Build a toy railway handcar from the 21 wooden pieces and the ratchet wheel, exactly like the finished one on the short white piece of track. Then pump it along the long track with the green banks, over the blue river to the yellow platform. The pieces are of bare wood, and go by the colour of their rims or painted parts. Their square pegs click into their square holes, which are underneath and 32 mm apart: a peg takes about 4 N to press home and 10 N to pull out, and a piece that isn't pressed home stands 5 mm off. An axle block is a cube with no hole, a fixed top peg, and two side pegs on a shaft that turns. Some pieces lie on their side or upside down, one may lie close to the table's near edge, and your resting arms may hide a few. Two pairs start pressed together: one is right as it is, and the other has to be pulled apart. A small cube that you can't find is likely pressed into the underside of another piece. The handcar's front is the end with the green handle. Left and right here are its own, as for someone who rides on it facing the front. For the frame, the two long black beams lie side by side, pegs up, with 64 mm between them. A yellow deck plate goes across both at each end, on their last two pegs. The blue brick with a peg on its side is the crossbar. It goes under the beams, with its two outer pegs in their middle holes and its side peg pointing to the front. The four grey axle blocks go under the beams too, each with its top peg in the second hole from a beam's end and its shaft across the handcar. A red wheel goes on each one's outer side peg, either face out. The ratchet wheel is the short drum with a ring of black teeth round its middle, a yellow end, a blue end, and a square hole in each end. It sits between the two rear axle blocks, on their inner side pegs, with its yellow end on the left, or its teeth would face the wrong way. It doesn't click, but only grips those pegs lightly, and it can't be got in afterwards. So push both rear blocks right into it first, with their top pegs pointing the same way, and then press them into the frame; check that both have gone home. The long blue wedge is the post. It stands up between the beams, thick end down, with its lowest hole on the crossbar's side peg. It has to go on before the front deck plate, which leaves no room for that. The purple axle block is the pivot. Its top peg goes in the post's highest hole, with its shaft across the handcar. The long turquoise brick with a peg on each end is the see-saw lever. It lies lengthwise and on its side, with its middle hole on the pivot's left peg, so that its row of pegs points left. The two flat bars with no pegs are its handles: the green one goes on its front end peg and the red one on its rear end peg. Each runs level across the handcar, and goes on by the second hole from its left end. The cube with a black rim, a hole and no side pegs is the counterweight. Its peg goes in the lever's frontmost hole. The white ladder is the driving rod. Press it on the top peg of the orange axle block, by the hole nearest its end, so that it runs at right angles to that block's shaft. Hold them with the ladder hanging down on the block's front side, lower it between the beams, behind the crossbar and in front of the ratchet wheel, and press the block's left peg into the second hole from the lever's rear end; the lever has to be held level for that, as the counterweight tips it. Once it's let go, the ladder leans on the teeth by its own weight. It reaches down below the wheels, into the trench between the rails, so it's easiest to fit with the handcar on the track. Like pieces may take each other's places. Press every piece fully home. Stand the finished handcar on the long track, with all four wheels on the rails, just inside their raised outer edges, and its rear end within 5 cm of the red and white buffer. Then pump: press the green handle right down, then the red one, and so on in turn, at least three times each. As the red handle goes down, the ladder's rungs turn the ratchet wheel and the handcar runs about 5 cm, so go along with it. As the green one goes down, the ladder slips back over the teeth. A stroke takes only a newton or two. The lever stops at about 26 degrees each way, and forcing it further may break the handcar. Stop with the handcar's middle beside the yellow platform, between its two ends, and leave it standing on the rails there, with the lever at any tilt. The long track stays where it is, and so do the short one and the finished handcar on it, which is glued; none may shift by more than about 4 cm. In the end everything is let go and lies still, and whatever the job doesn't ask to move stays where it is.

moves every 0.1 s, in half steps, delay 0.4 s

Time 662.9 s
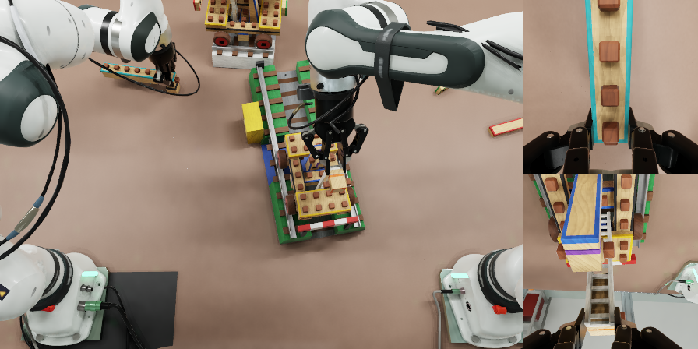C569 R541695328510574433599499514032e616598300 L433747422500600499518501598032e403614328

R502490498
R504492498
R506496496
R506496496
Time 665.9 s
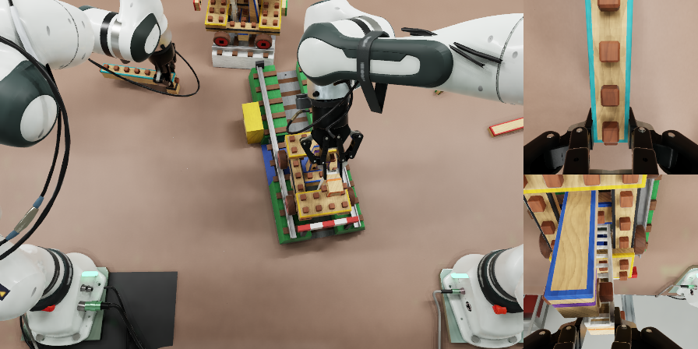C569 R541705329511571430599497513032e611602305 L433748421500600499518501598032e403614328

R486520522496496504490
R486520522496496504490
R486520522496496504490
R486520522496496504490
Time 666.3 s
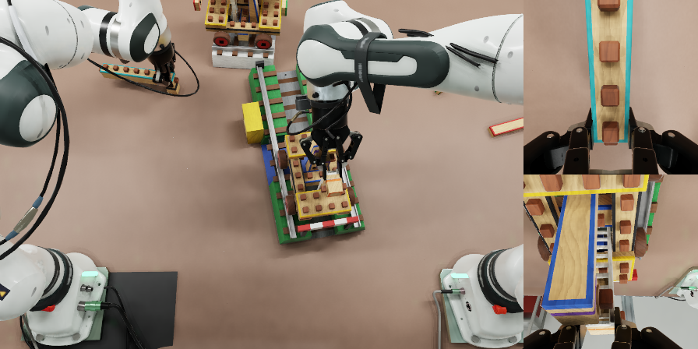C569 R541706329511570430599498513032e611602306 L432747421500600499518501598032e403614328

R486520522496496504490
R488518520496496504490
R490516514
R492516506
R494516498
R494516496
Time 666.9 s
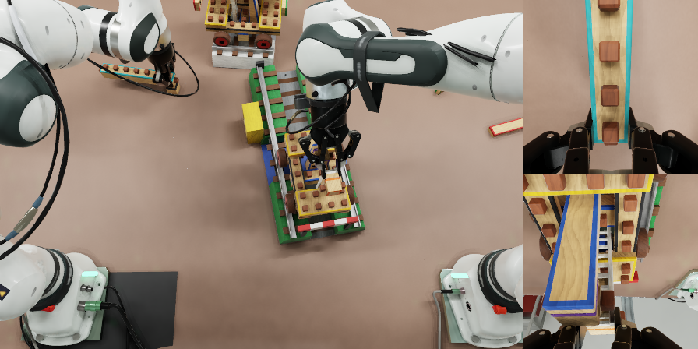C569 R541707330510570430599499514032e610603307 L432747421500600499518501598032e403614328

R494516494
R494516494
R494516494
R494516494
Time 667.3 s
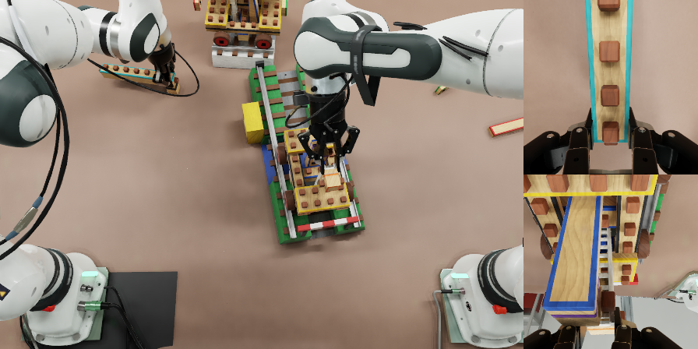C569 R540707332510569429599501515032e609604309 L432747421500600499518501598032e403614328

R494516494
R494516494
R494516494
R494506494504500496490
R492494494508502492490 L500502502
R494492490514502494490
R494490484520502494490 L500504502
R498494478524502496490 L500506502
R502494472530502498490 L500506502
R510494466530502498490 L500508502
R520492460530502498490 L500508502
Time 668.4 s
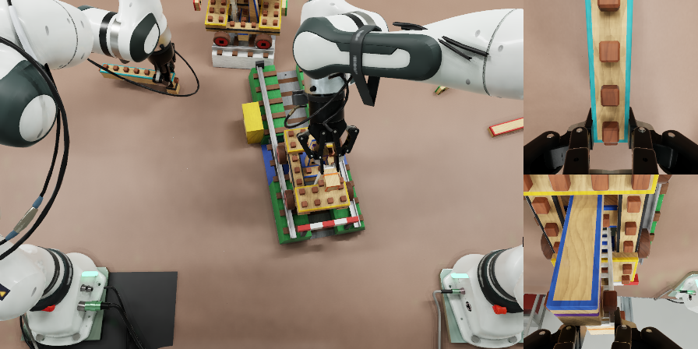C569 R540707333511570429599500515032e609604308 L432747421500600499518501598032e403614328

R526488460526504498490 L500510502
R528486462522504498490 L500510502
R528484462516504498490 L500510502
R528484464512504496490 L500512504
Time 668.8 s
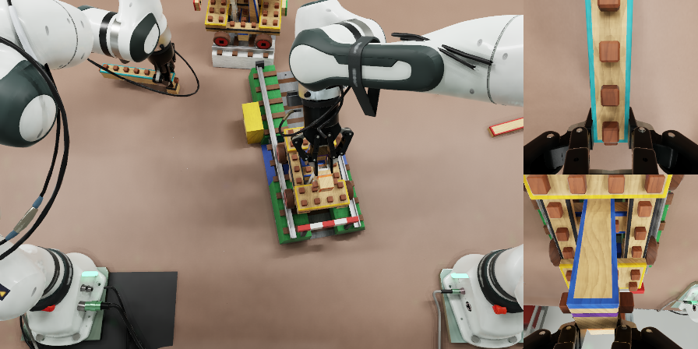C569 R537708332511577437599499516032e610602306 L432748421500600499518501598032e403614328

R528484466510504496490 L502512504
R526484466508504496490 L502512504
R524484466508504496490 L502512504
R522482466508504496490 L502514504
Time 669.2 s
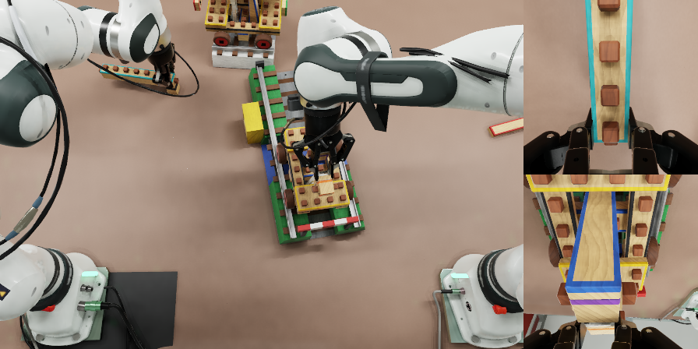C569 R537709329510581442599499516032e613600301 L432748421500600499518501598032e403614328

R522482464508504496490 L502514504
R522482462508504496490 L502512504
R522482464508504496490 L502512504
R522482466508504496490 L502514504
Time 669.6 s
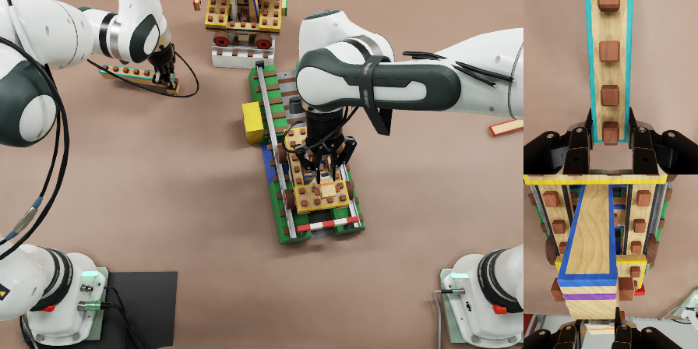C569 R538709328510581442599499516032e614599300 L432748421500600499518501598032e403614328

R520482470508504498490 L502514504
R520482472508506498490 L502514504
R520482474508504498490 L502514502
R518484480506502498490 L502514502
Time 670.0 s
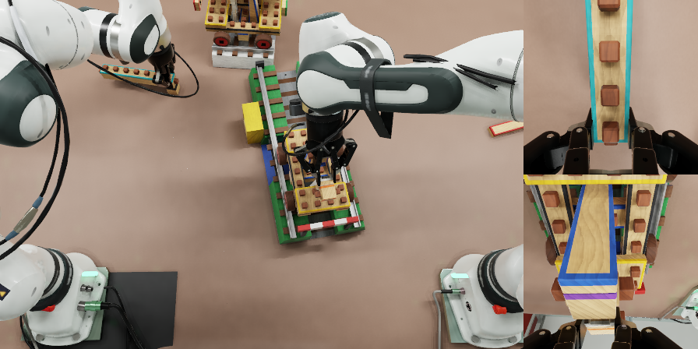C569 R538709327511581442599498516032e614598299 L432748421500600499518501598032e403614328

R514486488 L502514502
R508490498 L502514502
R502496506 L502514502
R498502508 L502514502
